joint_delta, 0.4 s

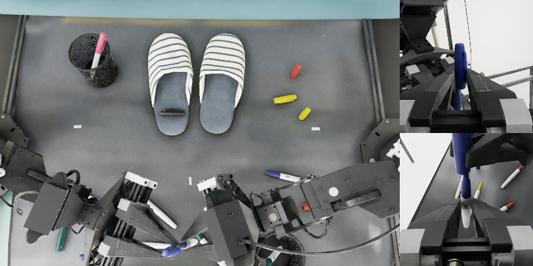R joints 21 -4 24 -1 14 1, -169 -2 227, -28 78 -56, 94 34 0, 10. L joints -21 3 45 1 -65 6, -174 25 285, -36 -88 29, -93 35 -10, 11. Camera -159 -21 784, 28 1 -96, 2 -100 -1

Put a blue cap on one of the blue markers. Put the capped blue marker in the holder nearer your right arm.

R500499498502502497490 L507536504505466495489
